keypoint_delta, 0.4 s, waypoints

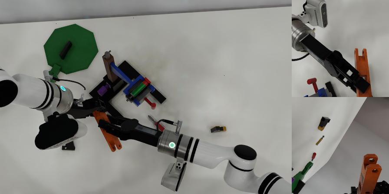R -93 859 199, -93 12 34, -29 -81 -51, 31. L -118 849 226, 43 88 17, -85 46 -25, 23. Camera 1038, 0 96 29, 100 0 0

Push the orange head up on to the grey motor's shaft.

R500501500490474485509524517 L500500500519490505480511494
